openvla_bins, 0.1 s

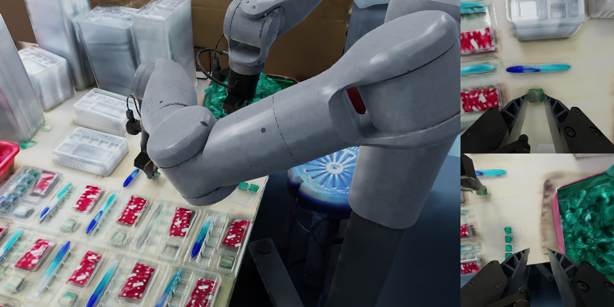R 16 -75 1095, -10 74 67, 42 -58 70, 30. L -173 46 1074, -18 70 69, 40 -59 70, 25. Camera 759, 2 -76 -65

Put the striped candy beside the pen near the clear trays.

128 128 128 128 128 128 100 128 129 129 128 128 128 53
